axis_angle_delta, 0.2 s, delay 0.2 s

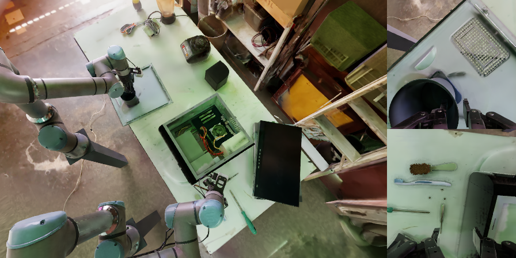R 532 -345 218, 29 11 -95, -6 99 10, 54. L 451 422 56, -12 -11 -99, 71 68 -16, 28. Camera 449 -277 1158, 16 23 -96, 83 -56 0

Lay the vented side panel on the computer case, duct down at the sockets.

right position: 0.0 0.0 0.0; gripper: 5.4
left position: 0.3 -0.1 0.6; rotation: -0.39 -0.68 -0.62 0.4; gripper: 0.0
